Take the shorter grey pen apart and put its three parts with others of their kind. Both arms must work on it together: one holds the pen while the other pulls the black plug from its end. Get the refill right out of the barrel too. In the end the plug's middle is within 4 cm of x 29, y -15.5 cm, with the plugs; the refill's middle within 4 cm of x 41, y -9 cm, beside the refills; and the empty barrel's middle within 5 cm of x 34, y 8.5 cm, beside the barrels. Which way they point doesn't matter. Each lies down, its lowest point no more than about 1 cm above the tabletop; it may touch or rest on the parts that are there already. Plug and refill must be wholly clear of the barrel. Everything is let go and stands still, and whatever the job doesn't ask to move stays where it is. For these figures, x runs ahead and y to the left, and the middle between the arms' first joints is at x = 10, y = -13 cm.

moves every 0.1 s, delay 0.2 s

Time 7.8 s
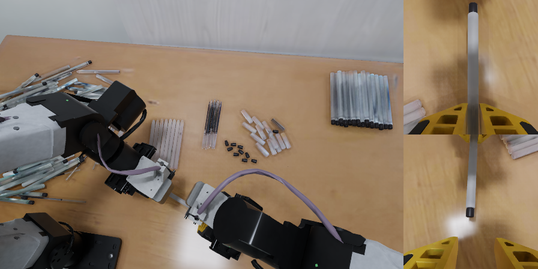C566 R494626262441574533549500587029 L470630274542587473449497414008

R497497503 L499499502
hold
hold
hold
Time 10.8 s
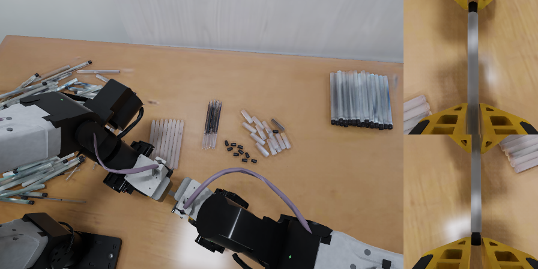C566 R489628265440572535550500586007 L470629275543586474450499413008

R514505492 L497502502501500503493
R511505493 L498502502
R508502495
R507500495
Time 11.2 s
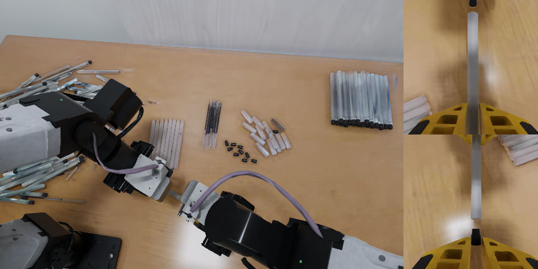C566 R491629263440572535550500587007 L469629275543587475450499413008

R505500496 L502499500
R505503497 L503498499
R504504498 L503498499
R503503499 L503498500
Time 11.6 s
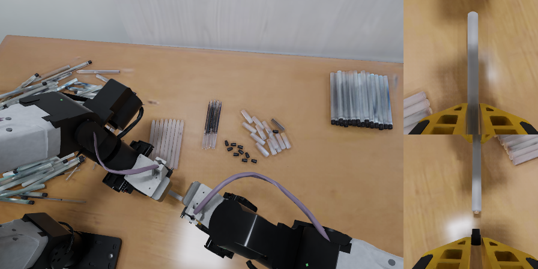C566 R492628263440572535550500587007 L469629276541588476451499413008

L503498500
L503498500
L503498500
L502498501
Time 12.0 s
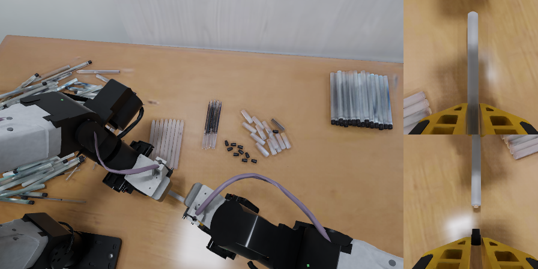C566 R493629262440573534550500587007 L469630276541588475451498413008

L502498501
R506500501 L501499501
R512500502 L501499501501500501493
R524500512 L500500500502500503493
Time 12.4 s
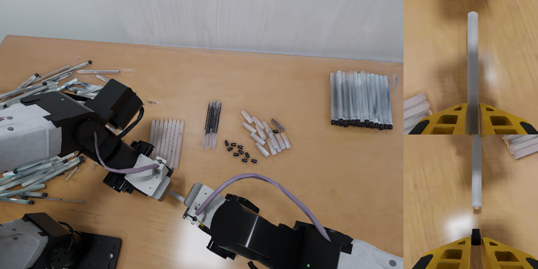C566 R493629262441573534550500587007 L469629276542587475451498413008

R532500522 L500501500504500505493
R536501530 L499502501506500508493
R534502530501497500493 L498501502507500510493
R530503527501495500493 L498500504509499513493
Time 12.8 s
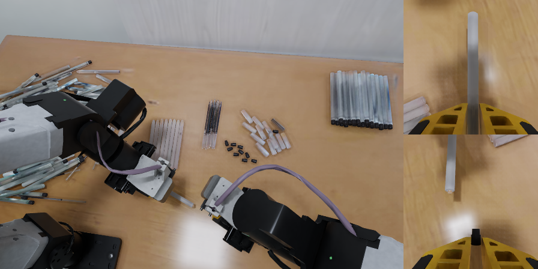C566 R501628267441573535553501585007 L470629275540588474450498413008

R526504523501494499493 L497499505511499514493
R520506519501493500493 L496496505512498516493
R516509516502494500493 L496494506513497517493
R510514510501494500493 L497489507513497517493
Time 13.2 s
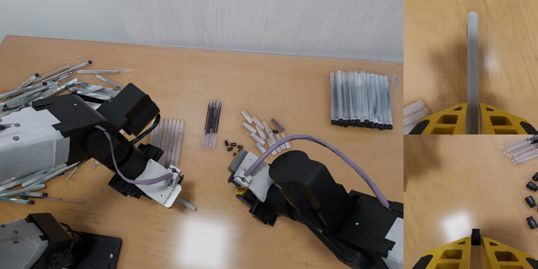C566 R512629277442573536554501584007 L471629274530593479449497414008

R506519505500495499493 L497486507514497517493
R503518501499496499493 L498486508513497515493
R502515500499497499493 L498488508513496514493
R502510501 L498491508511496512493
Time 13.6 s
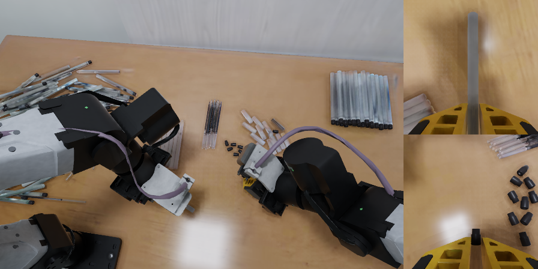C566 R516632280440572535552501586007 L471625273514598487448496415008

R502507502 L498493507510497511493
R502506503 L497495507508498508493
R502505503 L497497507507498506493
R502505503500499499514 L497498507506499505493
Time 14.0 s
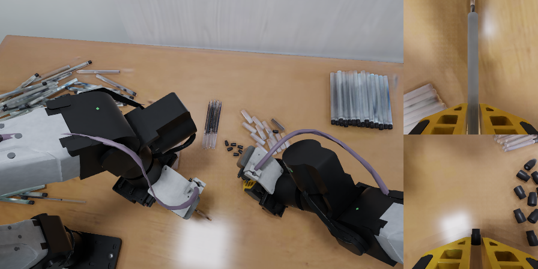C566 R516634280440572534550501586007 L472622273504600494450497414008

R502505503500499499513 L497500506505499504493
R501504502501499499510 L496500505504499503493
R500501502 L496501505504500503493
L496501505504500503493
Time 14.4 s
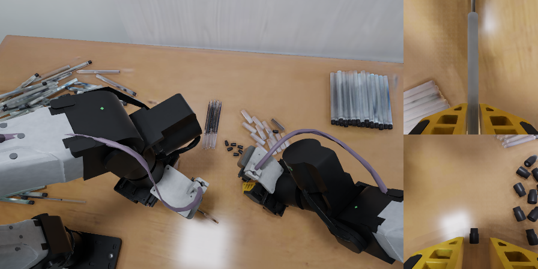C566 R516635280440573533550501587019 L472621274502600496451497413008

L496501505504500503493
L496501504503500503493
L496501504503499502493
L496501504502499502493
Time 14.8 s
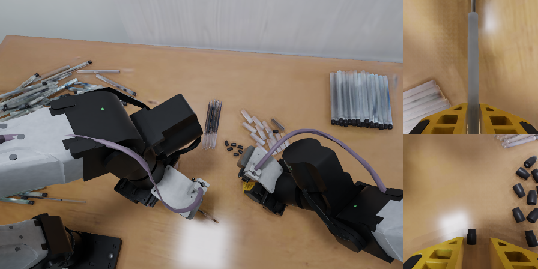C566 R516635280440573534549500587019 L472621274501600497450498413008

L497501502
L498501501
L498501500
hold
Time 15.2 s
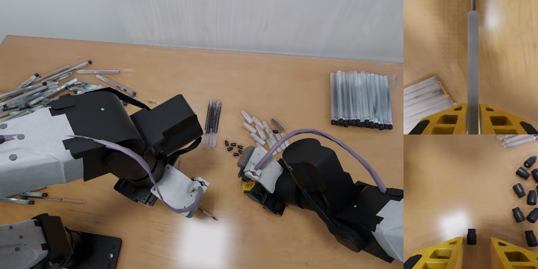C566 R516635280440573534549500587019 L472621275500600499451499413008

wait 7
R500494500 L498504499498501497493
R500488500 L497507500496501495493
R494474494 L493513501492501488493
R486460489501501500500 L493515502489502482493
R470456481502501501505 L496513500487504476493
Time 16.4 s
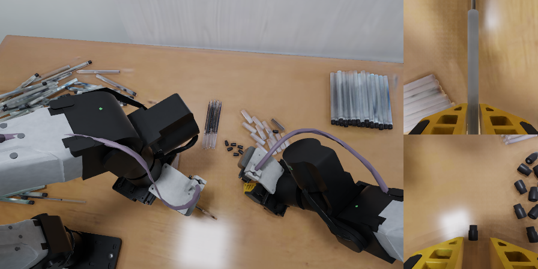C566 R517635279442575532549501587019 L470623275501600497453498412008

R458459474503502502500 L501509496485506472493
R459474471502504501500 L508505492486507471494
R463483474501506500500 L515500491487508470494
R469487484501508500500 L518496491490508474494
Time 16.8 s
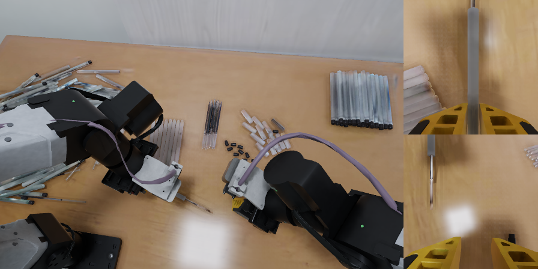C566 R508626269442577528544501590024 L465629278518598487457496410008

R472492489501508499500 L518494492492507478494
R480495496501507499500 L516494493495506483494
R484495501501505500500 L514493494497505486494
R490493504502504501500 L512494496498504489494
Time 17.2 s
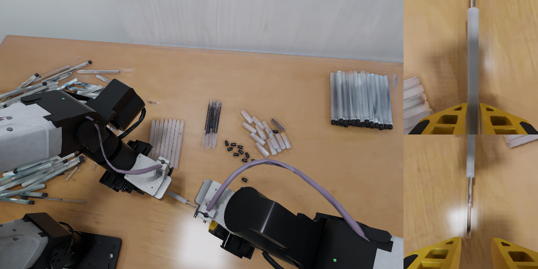C566 R498625261444578528546501589024 L466631276533592478454495411008

R492492502502503501500 L511494497499503490494
R493491501502502502500 L511494498499503491494
R493491501 L510494498499502492494
R493492500 L509495498499502493494
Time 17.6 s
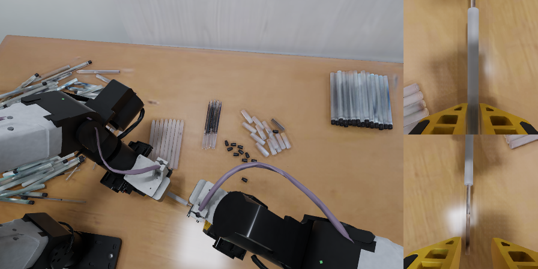C566 R497626262446578530549500587024 L467630276536590476452496412008

R493492500 L507496499499501495494
R495493501 L504497499499501497494
R497495501 L502498499
R499498500
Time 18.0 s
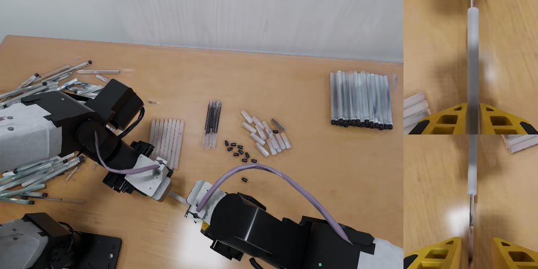C566 R496624262445578531549500587024 L469629275541588474451498413008

hold
hold
hold
R496501501
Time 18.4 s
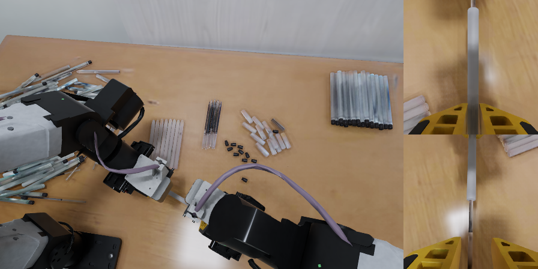C566 R495624262445577532550500587024 L469629275542587474450498413008

R492502502
R488506503
R486509504
R489509503500500500494
R493508502500500500494
R497505502
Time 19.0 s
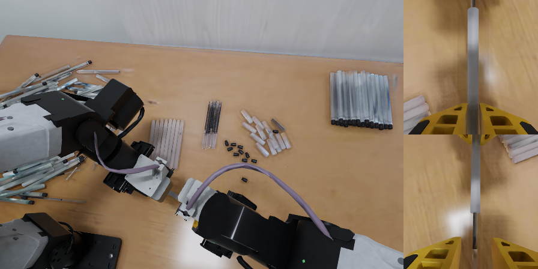C566 R492625263445577532550500587023 L469629275542587474450498413008

R498503501
R499501501
hold
hold
